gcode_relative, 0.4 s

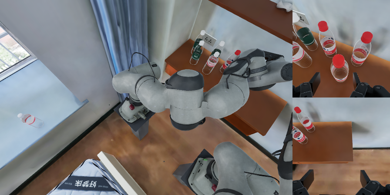R 347 -362 406, 49 1 -87, -1 -100 -1, 88. L 555 -85 251, 56 27 -78, 43 -90 0, 66. Camera -265 -29 1004, 30 31 -90, 71 -71 0

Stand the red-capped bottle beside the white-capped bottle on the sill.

T2 G91 G1 X35.7 Y18.4 Z-26.0 A0.1 B0.1 C-0.3 S50.7
